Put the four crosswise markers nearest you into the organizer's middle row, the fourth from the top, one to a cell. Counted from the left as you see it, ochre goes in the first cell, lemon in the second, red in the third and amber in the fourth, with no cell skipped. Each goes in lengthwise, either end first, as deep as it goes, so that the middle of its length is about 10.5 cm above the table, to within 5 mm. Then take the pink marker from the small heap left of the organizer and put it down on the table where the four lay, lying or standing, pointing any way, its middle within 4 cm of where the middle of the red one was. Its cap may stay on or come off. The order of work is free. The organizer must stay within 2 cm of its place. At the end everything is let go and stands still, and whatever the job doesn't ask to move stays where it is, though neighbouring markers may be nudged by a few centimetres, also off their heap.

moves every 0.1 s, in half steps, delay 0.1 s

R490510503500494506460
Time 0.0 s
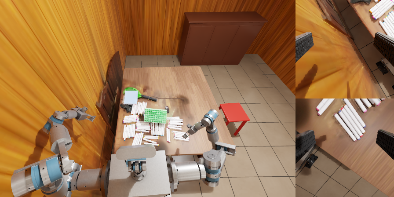C551 R581775372492597523575491565093e628752332 L387718389498583556583532454093e427619275

R483518507499488510460 L504508494
R461540511500476522460 L504508494
R443556516502464530460e547526401 L502506496
R429574517505456538477e543530379 L502504498
R419584518509452547490
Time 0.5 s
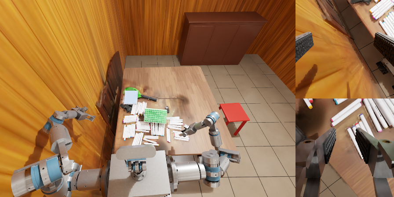C551 R566786376463591518552504585022e631758318 L387718389498583556583532454093e427619275

R412594520513454549500
R408600524517456549500
R408602524517462545500
R410600526515470541500
R428580523510480529500
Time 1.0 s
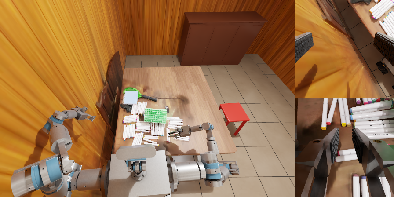C551 R542811382423563507511502599022e625768301 L387718389498583556583532454093e427619275

R447562518507488517500
R471538516504496506500
R487522509
R500510504
R504506502
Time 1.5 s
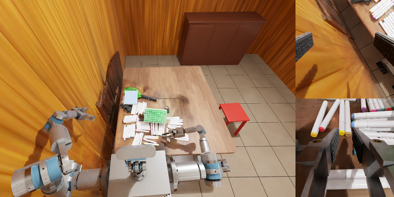C551 R534819385418556505506501600022e616773304 L387718389498583556583532454093e427619275

R506504502
R506506500
R508506501
R508504503
R504502502
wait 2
R496508500
R488514499
R480524497500498500500
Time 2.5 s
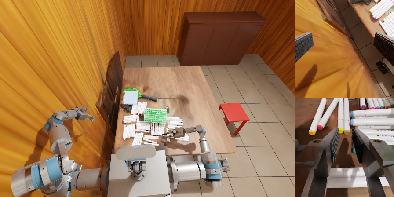C551 R533821385418557505506500600022e615773304 L387718389498583556583532454093e427619275

R474532496
R476528500
R480520505
R481512509
R483506509
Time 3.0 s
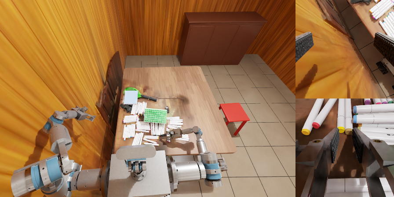C551 R527827385418557504506501600022e612775305 L387718389498583556583532454093e427619275

R479504507
R476506502
R478506500
R484504501
R492502501500498500478
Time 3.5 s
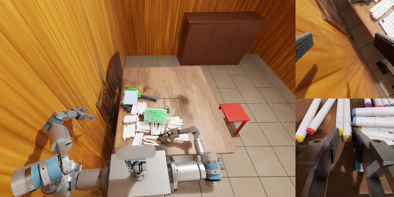C551 R522828386418557504505500600022e609776306 L387718389498583556583532454093e427619275

R498500500500498500478
R500500500500500500488
R500502500500500500488
R500502500500500500488
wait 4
R500490500
R500478498498502500490
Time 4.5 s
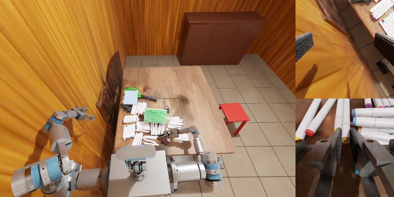C551 R522827386418557504505500600013e609776306 L387718389498583556583532454093e427619275

R500454494490512499490
R501434492482520499490
R499422490474530498490
R497416490466538498490
R489420491458546499490
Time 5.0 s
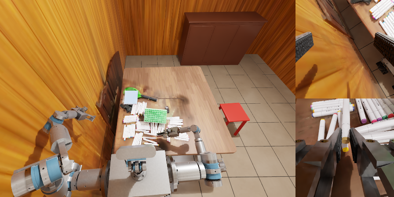C551 R520810384420559510528522594013e610776303 L387718389498583556583532454093e427619275

R482422495454554501490
R472418502450564504490
R462414505447570506490
R451408517447572510490
R444404526447576514490
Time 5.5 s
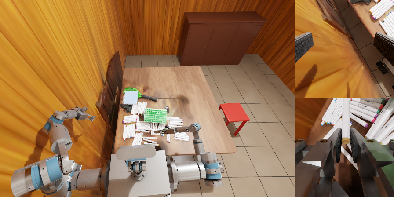C551 R513789385428565525569562538013e600776307 L387718389498583556583532454093e427619275

R439404536449578518490
R437406544450576521490
R440414550456572523490
R444420552460570523490
R455438547464564524490
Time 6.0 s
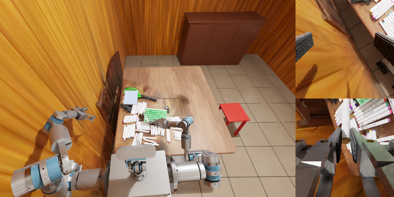C551 R499766397440568542552573456013e572773324 L387718389498583556583532454093e427619275

R461452543470556522490
R470476534477546518490
R476490528483538517490
R484508521487526511490e498500500
R489518515493514508490e520506503
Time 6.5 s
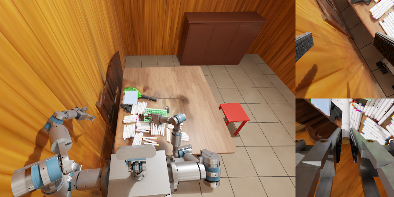C551 R491761405448569550516566426013e555767328 L387718389498583556583532454093e427619275

R495524512
R497528510
R497526508
R500522506e524506502
R500512502e520502507
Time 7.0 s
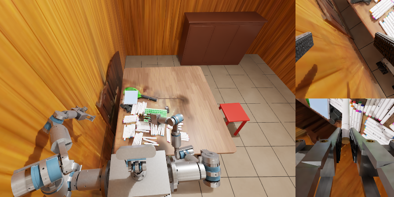C551 R490767408448568551513566426013e558769326 L387718389498583556583532454093e427619275

hold
hold
hold
R498506502
R498512506
R497514508
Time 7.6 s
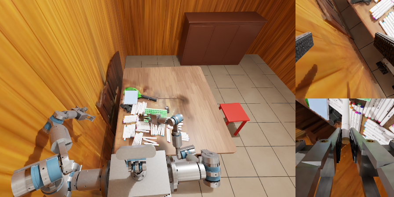C551 R490768409448568552513566426013e561770326 L387718389498583556583532454093e427619275

R498514506
R498516506e514502503
R497518508e516504503
R500512506
hold
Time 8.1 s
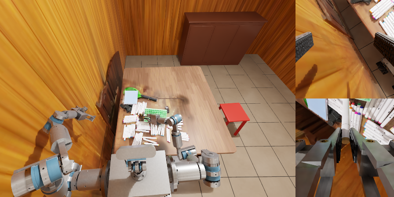C551 R489772411448568551513566426013e563771325 L387718389498583556583532454093e427619275

hold
hold
R500508500
R502516502
R504520502
R504520504
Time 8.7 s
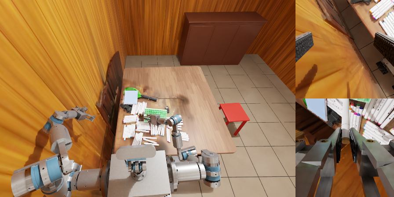C551 R490774411448568551513566426013e564772324 L387718389498583556583532454093e427619275

R502518506
R501516508
R502508504
hold
hold
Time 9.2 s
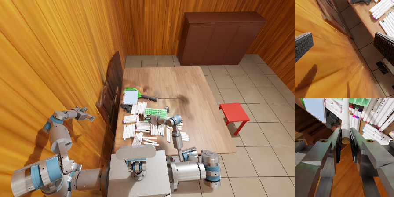C551 R490777413448568551513566426012e565773322 L387718389498583556583532454093e427619275

hold
R499510508
R501518516
R504534528
R505546540
R505552542
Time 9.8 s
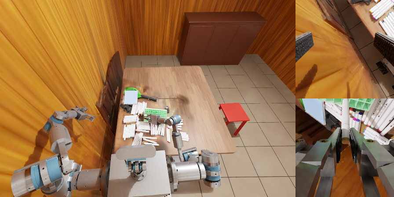C551 R491784419448568551513566426012e567773322 L387718389498583556583532454093e427619275

R505550542
R506534534
R504518528
R501508514500500500514
R500502504500500500511
